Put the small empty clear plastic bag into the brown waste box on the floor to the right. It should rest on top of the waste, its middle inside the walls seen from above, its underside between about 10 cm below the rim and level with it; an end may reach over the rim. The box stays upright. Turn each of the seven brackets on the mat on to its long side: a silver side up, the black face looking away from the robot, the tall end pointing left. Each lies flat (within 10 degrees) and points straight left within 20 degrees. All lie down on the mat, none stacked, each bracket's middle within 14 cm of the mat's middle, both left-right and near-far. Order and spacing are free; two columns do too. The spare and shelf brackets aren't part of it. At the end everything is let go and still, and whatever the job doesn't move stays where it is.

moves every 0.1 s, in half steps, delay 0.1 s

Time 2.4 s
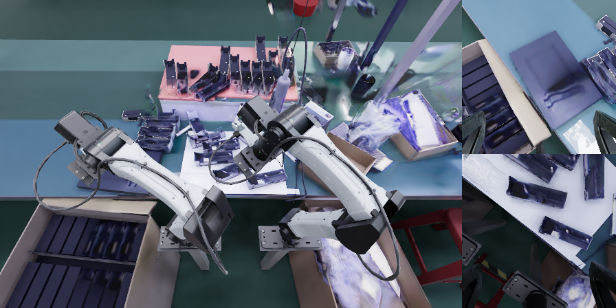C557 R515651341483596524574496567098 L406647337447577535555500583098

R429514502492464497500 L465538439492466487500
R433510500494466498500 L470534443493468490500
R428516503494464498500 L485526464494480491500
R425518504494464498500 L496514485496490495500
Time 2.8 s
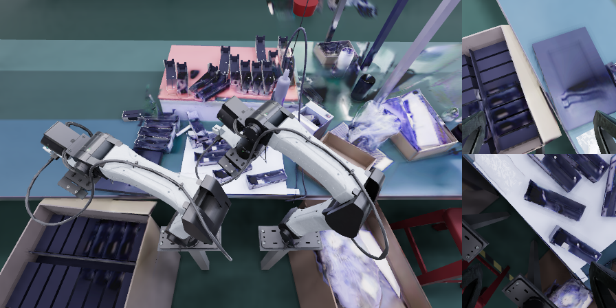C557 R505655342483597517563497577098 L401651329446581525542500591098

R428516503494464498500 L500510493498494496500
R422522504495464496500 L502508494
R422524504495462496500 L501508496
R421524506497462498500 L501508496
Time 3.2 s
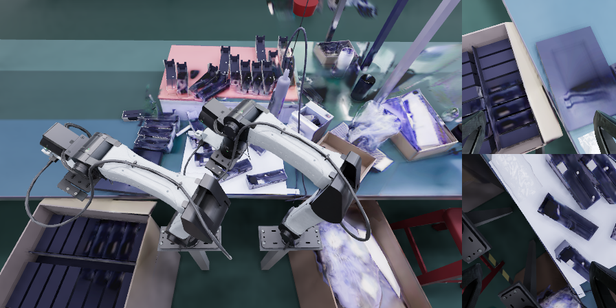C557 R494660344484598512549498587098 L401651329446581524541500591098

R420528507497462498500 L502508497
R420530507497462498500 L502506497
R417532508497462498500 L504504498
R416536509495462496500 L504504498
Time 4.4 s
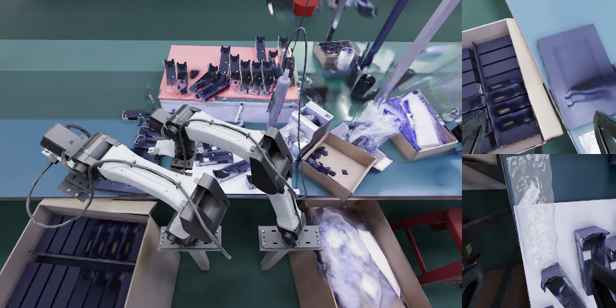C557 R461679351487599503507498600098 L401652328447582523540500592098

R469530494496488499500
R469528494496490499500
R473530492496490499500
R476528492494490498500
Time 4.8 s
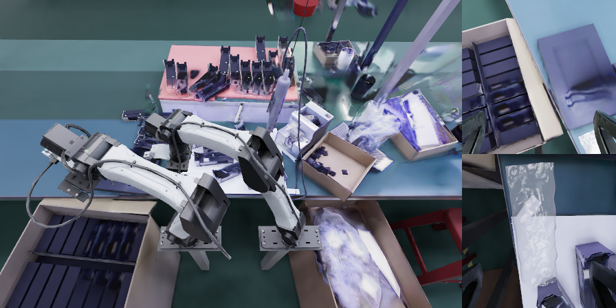C557 R457684352487599502504498600098 L401652328447582523540500592098

R479522492494492498500
R482518491494492498500
R483518490496494499500
R484518488495494496500
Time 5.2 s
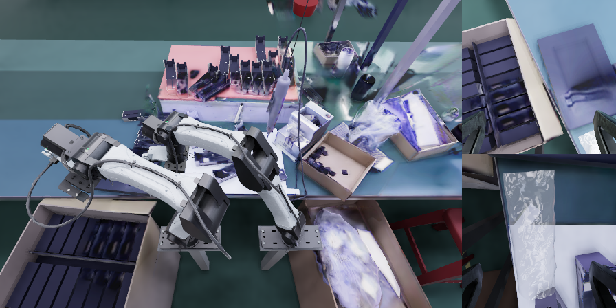C557 R454686352487599502502498600098 L401652328447582523540500592098

R484520488495494496500
R488518489495494496500
R497514488495494496500
R498508489495496496500
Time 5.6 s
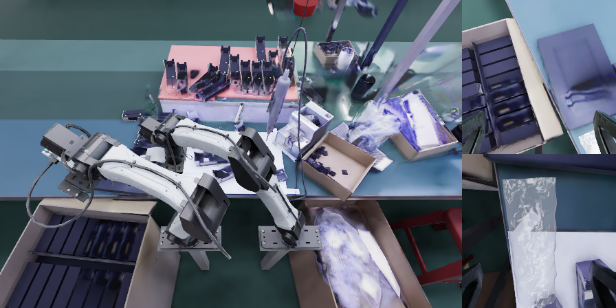C557 R453688353486599502501498600098 L401652328447582523540500592098

R500508487495496496500
R501508486494496495500
R501508486494496495500
R500508487495496496500
R502506491495496496500
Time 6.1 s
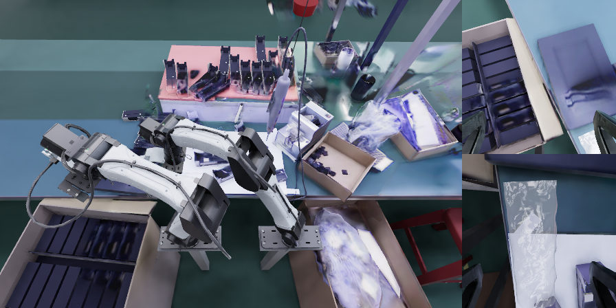C557 R452689352487599501500499600098 L401652328447582523540500592098

R503502492
R502500497
hold
hold
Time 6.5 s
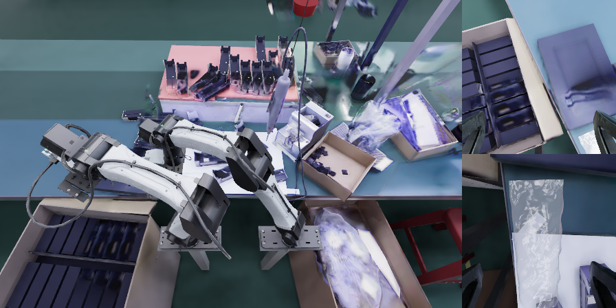C557 R452689351488599499499500600098 L401652328447582523540500592098

hold
hold
R495530504501502496500
R489558504501502488500
R488568503502502487500
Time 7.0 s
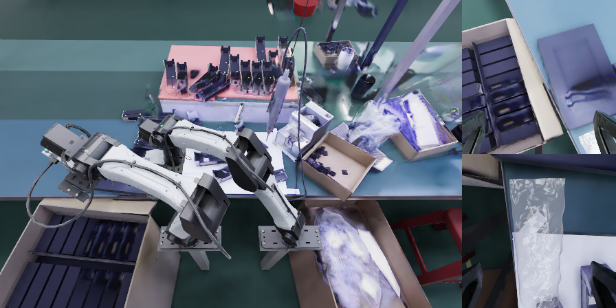C557 R452692351490599498499502600098 L401652328447582523540500592098

R488578506504502488500
R491574508506502492500
R493556512507504498500
R500548510505504496500
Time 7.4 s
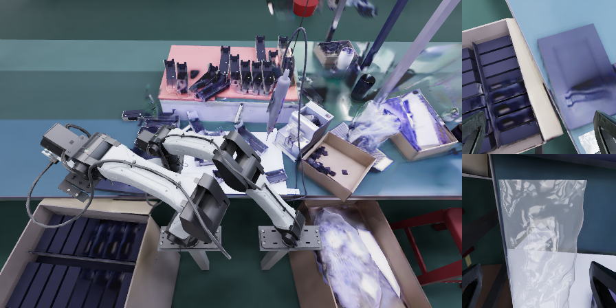C557 R450703351495600498497502600098 L401652328447582523540500592098

R502532507504504498500
R504520505504504498500
R506514505504504498495
R508514503502504497495
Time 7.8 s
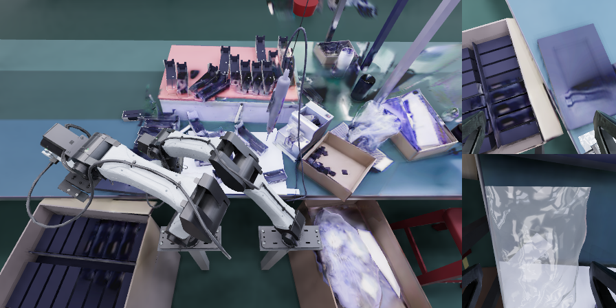C557 R449706351494600498497502600097 L401652328447582523540500592098

R510514503504504495494
R510512503504504495494
R509510502502504497494
R504506501501504498494
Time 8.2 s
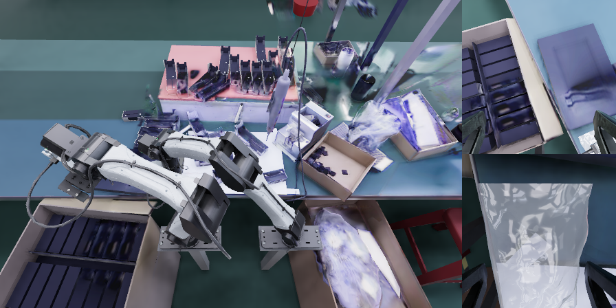C557 R450707351496600499498501600088 L401652328447582523540500592098

R502502501501502498494
R500498500500502500494
R500498500500500500494
R498498499500500500494
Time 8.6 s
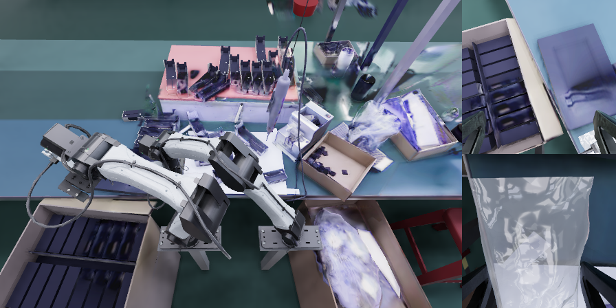C557 R450708352496600500499500600079 L401652328447582523540500592098

R500498500500500500494
R500498500500500500494
R500498500500500500494
R500498500500500500494
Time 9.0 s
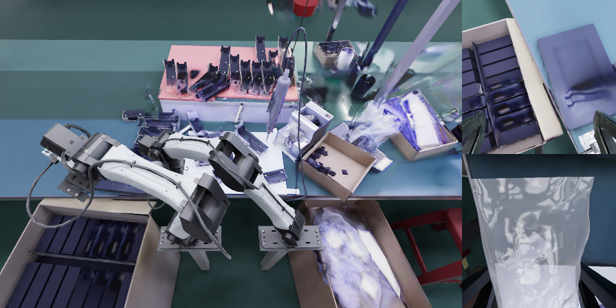C557 R450708351496600500499500600070 L401652328447582523540500592098

R500498500500500500494
R500498500500500500494
R500498500500500500494
R500498500500500500494
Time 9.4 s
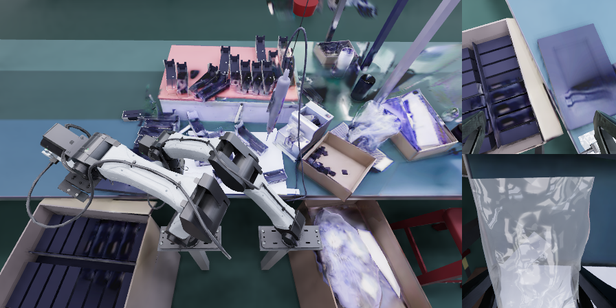C557 R450708351496600500499500600063 L401652328447582523540500592098

R500498500500500500494
R500498500500500500494
R500498500500500500494
R500498500500500500494
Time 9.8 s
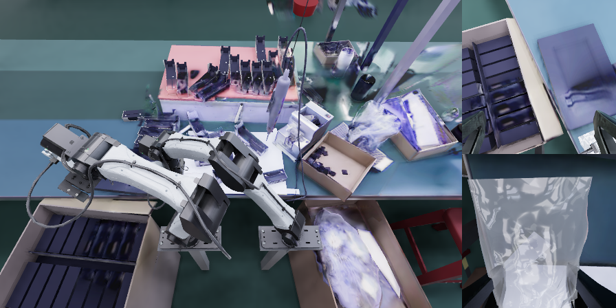C557 R450708351496600500499500600054 L401652328447582523540500592098

R500498500500500500494
R500498500500500500494
R499498502500500500494
R497498500500500500495
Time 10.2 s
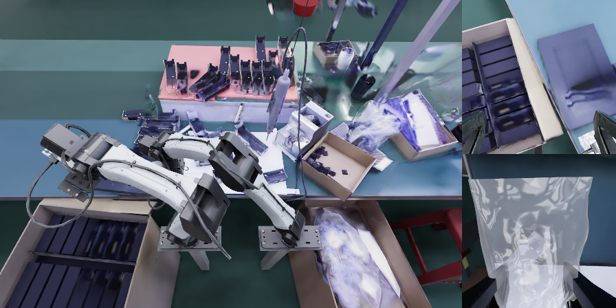C557 R450708351497600499499501600050 L401652328447582523540500592098

R497498500502500501495
R500470500500500503507
R507442498
R510414497
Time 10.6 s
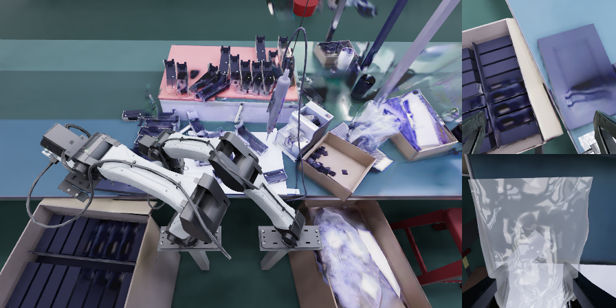C557 R451706351498600499499501600050 L401652328447582523540500592098

R507418498
R519406494
R533398492
R542388491
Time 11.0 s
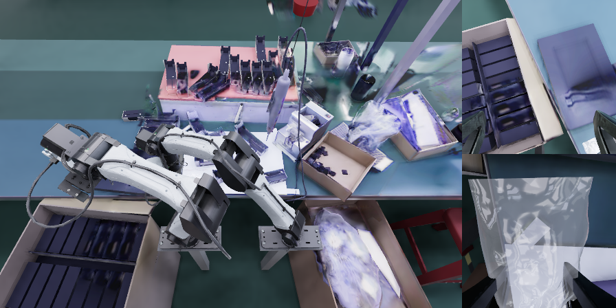C557 R452698350498600499499501600050 L401652328447582523540500592098

R532404497502502507500
R545414496501502508500
R562424494501502508500
R580428493501504506500
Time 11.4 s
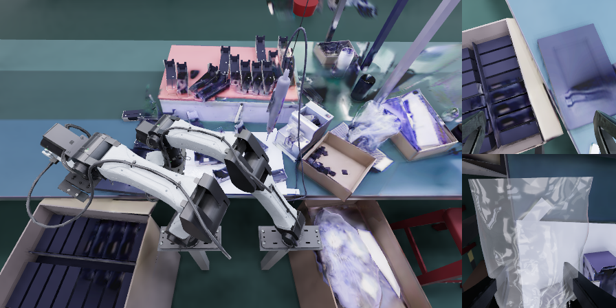C557 R457686349496600500500500600050 L401652328447582523540500592098

R563442492
R564452491500500507500
R573466489500500507500
R591470485498500506500
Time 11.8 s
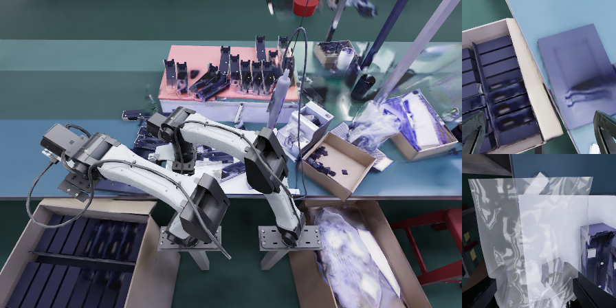C557 R468679347496600500503500600050 L401652328447582523540500592098

R562466494500500510500
R556466495502498514500
R564474491502498511500
R584478485500500510500
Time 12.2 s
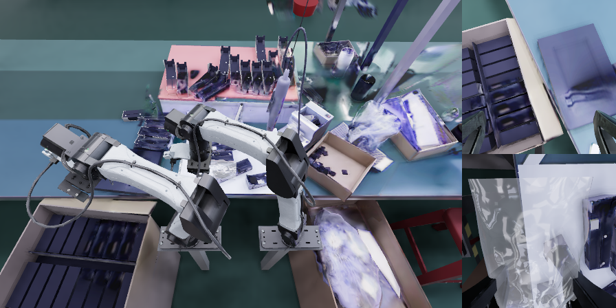C557 R480675346494600500505500600050 L401652328447582523540500592098

R562476491502500511500
R560476490504500511500
R565482486503500510500
R583488482501502506500
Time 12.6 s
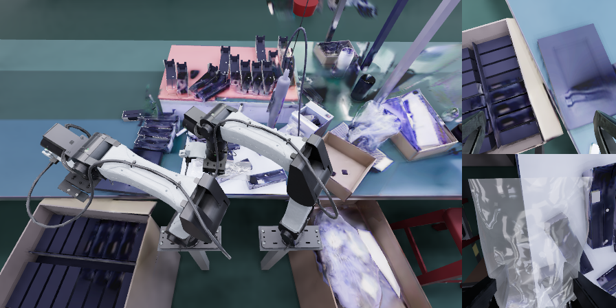C557 R491672345492600502508499600050 L401652328447582523540500592098

R564486491502502507500
R564486488504502505500
R572490484502502504500
R588494479502504501500
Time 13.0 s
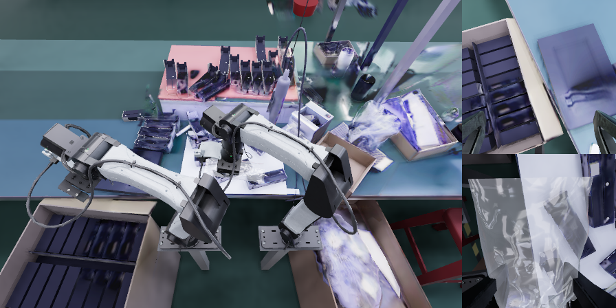C557 R501670344491599504512497599050 L401652328447582523540500592098

R570492483
R570494480504502501500 L512498514500510500500
R576498482504504498500 L526496529500518500500
R593502479505506496500 L537496540500524500500
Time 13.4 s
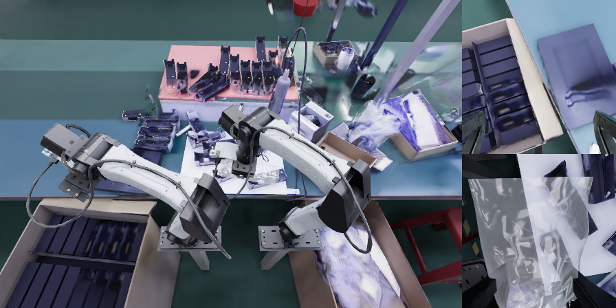C557 R513669342490599506517496598050 L402652330448582524542501591098

R572498484504504498500 L532496531500520500500
R572500481505502496500 L534498528498520499500
R577504480504504495500 L539500532498524496500
R594506478505506494500 L547500540498528496500
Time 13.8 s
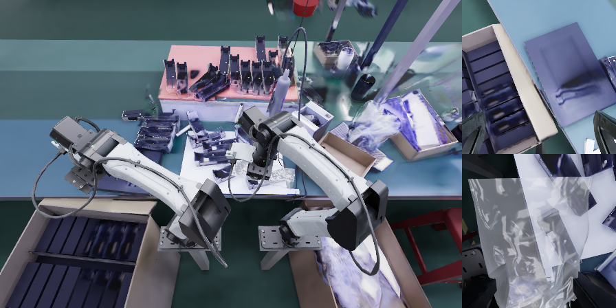C557 R527667340492599510525492596050 L407651337450581530553501585098

R573504479504502495500 L540500530498522496500
R568504479504500495500 L541498528500522497500
R572508477504502495500 L543496529500524497500
R588508476504508495500 L550496537498530496500
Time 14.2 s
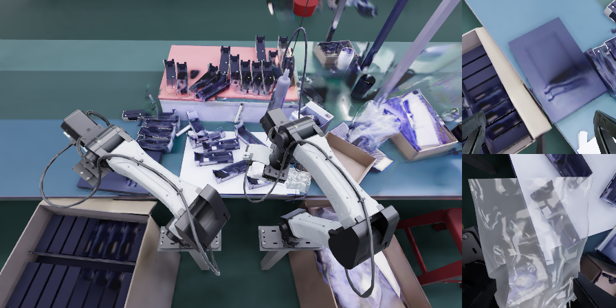C557 R537667339494599513531489595050 L411650341453581534561501579098

R565506476 L540498527498522496500
R562508474501500496500 L542496527498522496500
R565514473498502499500 L544494528498524496500
R582516471498510499500 L552492534498528496500
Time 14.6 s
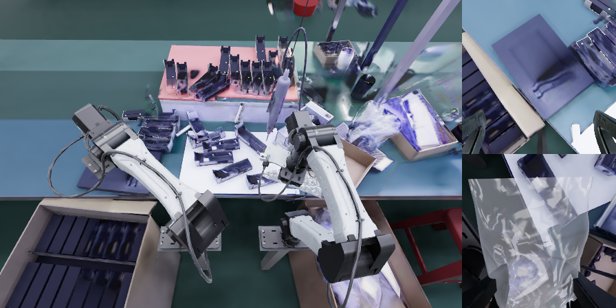C557 R550667336498599516540487591050 L417651346459582539570502572098

R555512473 L540490523500522497500
R548514473500498503500 L542488524500522497500
R550516473501502506500 L546486525500522497500
R568520469500514507500 L554484531498526499500
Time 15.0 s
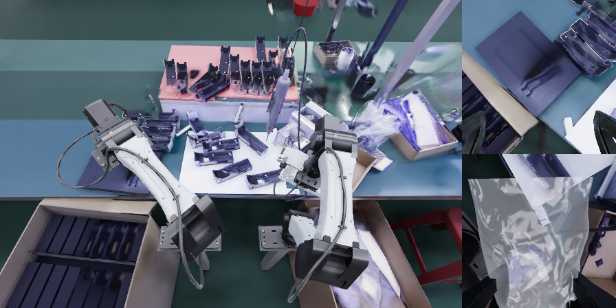C557 R562668333501599516551486585050 L423652351464583542578501563098

R544516478501504506500 L542484521500520500500
R541518478501502506500 L541486518498518499500
R547520480502506507500 L547488517497520498500
R561524475501516508500 L554488521497522498500
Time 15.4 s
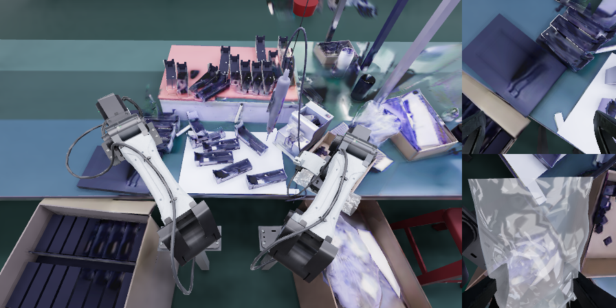C557 R573669328502599515562487577050 L430651355470584546585501553098

R566528475502518507500 L562490521495524496500
R565532473505520506500 L564492521495524496500
R553528479506516505500 L555492516494518498500
R552530477505520504500 L558494513492518497500
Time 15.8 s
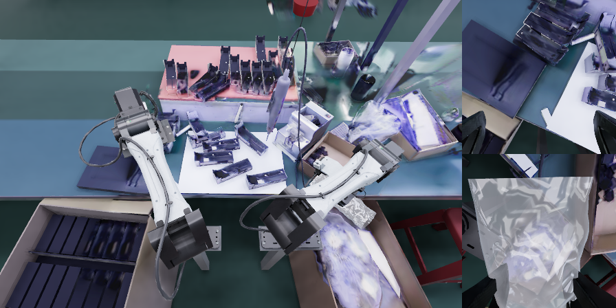C557 R585673322500599512576492565050 L441650360479585549592501539098

R555532473505524504500 L563496509490518497500
R542528477505522504500 L551496505492514497500
R543534472506526505500 L556496502491514498500
R547536467506530505500 L563498502490514497500
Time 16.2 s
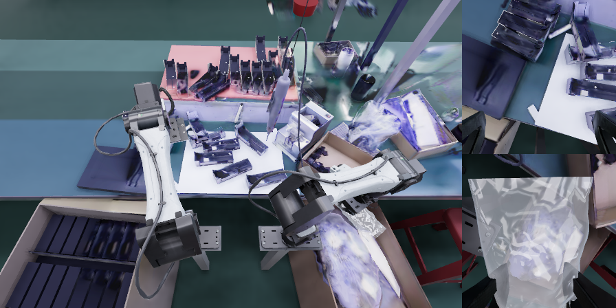C557 R593676318500599512585494553050 L450651362485586548596501528098

R535530474505524504500 L549496501491512498500
R540534473505526504500 L554498501491512498500
R544536471505532504500 L557498500488512499500
R535532474505528504500 L550496500491510498500
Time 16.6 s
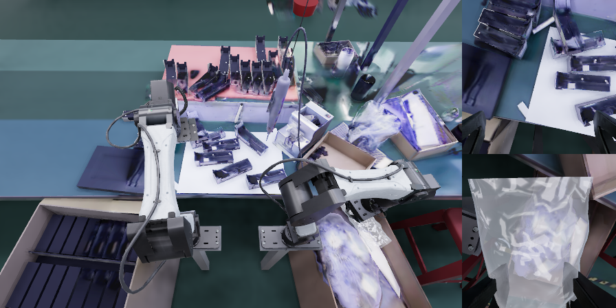C557 R600681311499599512593496538050 L461651364491588546598501517098

R538532473505530504500 L547496500491510498500
R535526476503528502500 L540498497490508500500
R538528473503532502500 L547496497490510500500
R528518483504524501500 L534496498493506500500
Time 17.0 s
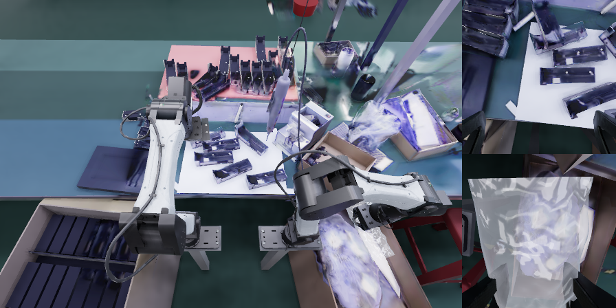C557 R606686307497599512597500523051 L470651365496590544600500508098

R528510486504520498500 L522498497494504501500
R525506486504518498500 L518496496494502501500
R525508486503518500500 L522496497494504501500
R524508488503516500500 L521496498494504501500
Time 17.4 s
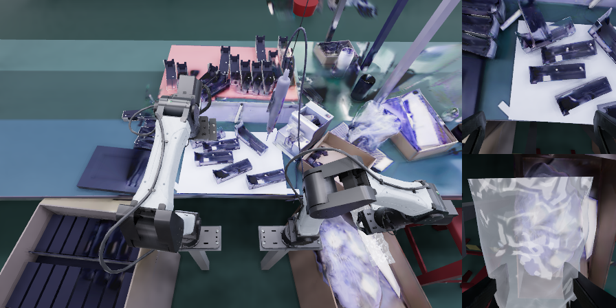C557 R609688304497599512599501514051 L474652365498591542600500504098

R520506490502514497500 L517494498494504501500
R520504490502514497500 L514494498
R518504489502514497500 L514494498494502501500
R518504489503514500500 L515496496494502501500
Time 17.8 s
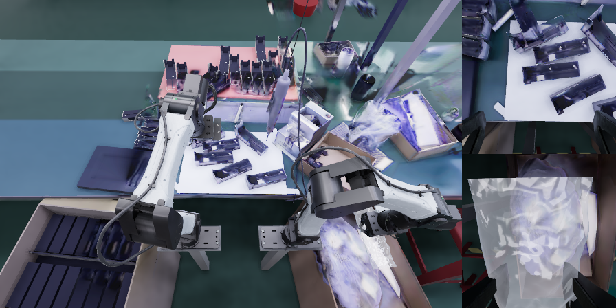C557 R612690303498599512600501508051 L477652366500591541600499501098

R514502491503512500500 L508496496
R511500496502508497500 L504496495
R506498499 L499494494
R503498500 L499494494
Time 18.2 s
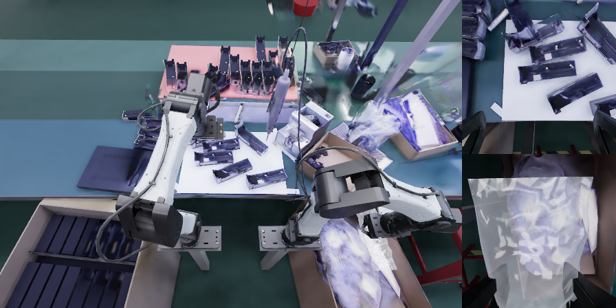C557 R613690302498599512600501505051 L479652366501591541600499500098

L499494494
L498494496
L498496496
L498498496
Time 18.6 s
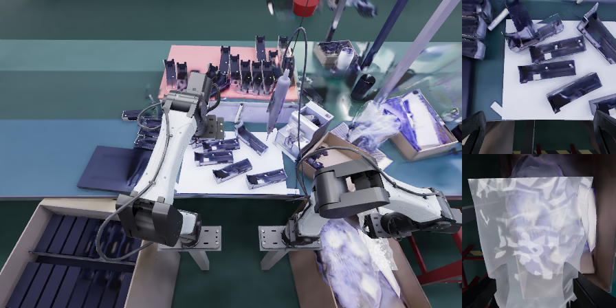C557 R614690301499599512600501504051 L479651366500592540600499501098

L498500496
R498498503
R496498502
hold
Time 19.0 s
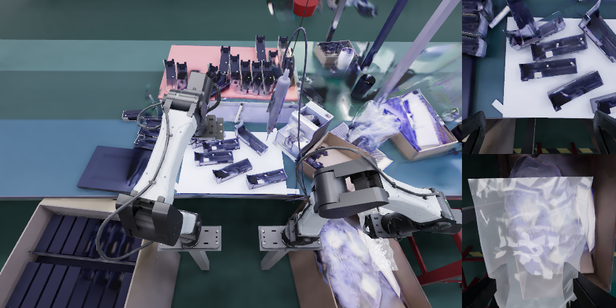C557 R614690301500599513600500503051 L478651365500592539600500501098

R497502500
R497502500
R497502500
R517522498502516501500
R536544495503532500500
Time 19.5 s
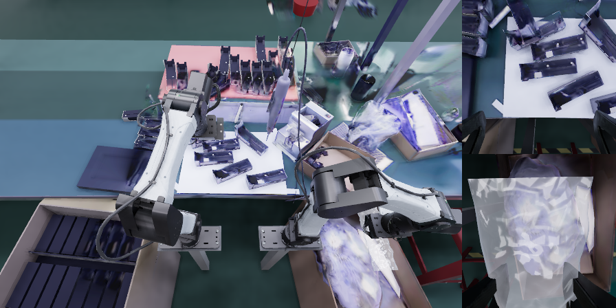C557 R614690302500599514600499502051 L478651365500592539600500501098

R553562492503544500500
R563572492504552498500
R572570491504556495500
R576566492503558492500
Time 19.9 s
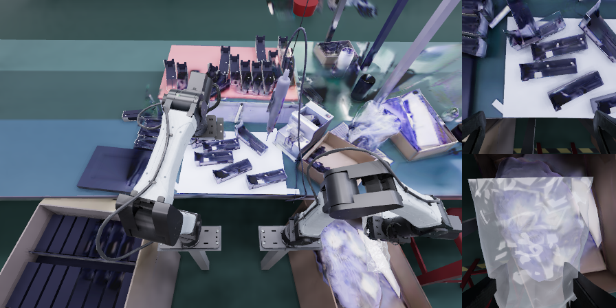C557 R620700301502599515598501480051 L478651365500592539600500501098

R579566491503558492500
R579568491504558491500
R577570490504558491500
R577568490504558491500
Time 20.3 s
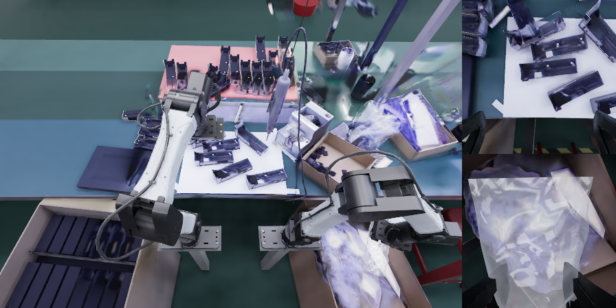C557 R631711299509599514587500451051 L478651365500592539600500501098

R577568490504560491500
R580568490504560491500
R584566488503560490500
R590562487501560488500
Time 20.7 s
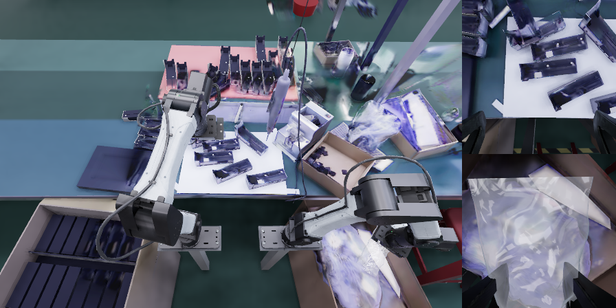C557 R637721299511598514572502431051 L478651365500592539600500501098

R596558485500560487500
R598558483500560487500
R593560482500560487500
R590562483498558489500
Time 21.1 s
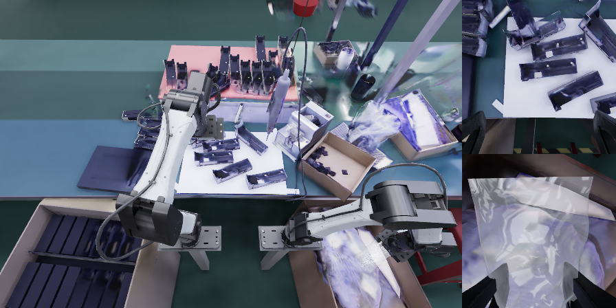C557 R647731297516598512549502413051 L478651365500592539600500501098

R589564484497558488500
R590564487497558488500
R581572488497554488500
R573578489497548490500
